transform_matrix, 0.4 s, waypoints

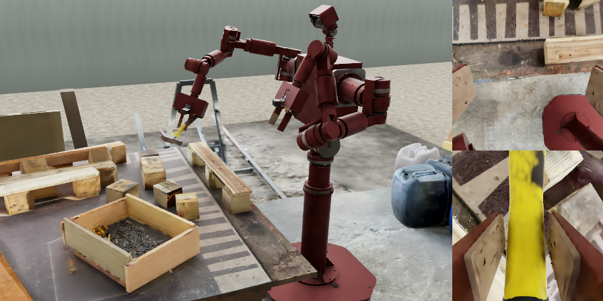R 618 -164 196, 45 25 -86, 77 -59 23, 26. L 405 408 355, 46 0 -89, -2 -100 -1, 74. Base. Camera 1036 1854 830, -28 -90 -34, -96 30 0
right matrix: 0.454 0.772 0.446 0.618 0.764 -0.594 0.251 -0.164 0.458 0.227 -0.859 0.196; gripper: 0.026
left matrix: 0.887 -0.024 0.461 0.405 -0.025 -1.000 -0.004 0.408 0.461 -0.008 -0.887 0.355; gripper: 0.074
base: 0.000 0.000 0.000

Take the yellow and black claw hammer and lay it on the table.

right matrix: 0.218 0.890 0.401 0.625 0.881 -0.356 0.311 -0.104 0.419 0.285 -0.862 0.197; gripper: 0.001
left matrix: 0.887 -0.024 0.461 0.405 -0.025 -1.000 -0.003 0.408 0.461 -0.008 -0.887 0.355
